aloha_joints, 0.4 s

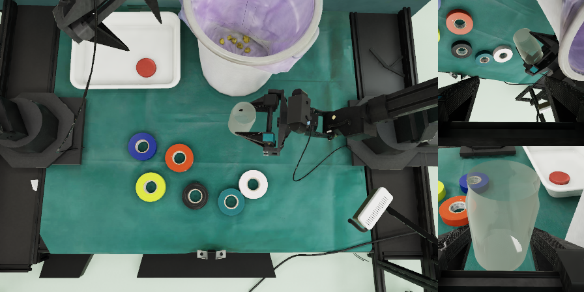R joints 5 5 63 12 -55 -1, 5 -70 115, 10 97 -24, 99 -12 -6, 55. L joints 26 -11 -6 -19 88 -99, 95 118 349, -16 -40 -90, 55 -79 26, 66. Camera -165 0 785, 16 -3 -99, 0 -100 3
[0.447, -0.189, -0.109, -0.324, 1.536, -1.724, 0.98, 0.082, 0.085, 1.093, 0.212, -0.953, -0.018, 0.82]

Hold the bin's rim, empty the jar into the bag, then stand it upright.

[0.449, -0.181, -0.109, -0.324, 1.537, -1.726, 1.00, 0.083, 0.469, 1.082, 0.211, -1.302, -0.001, 0.20]
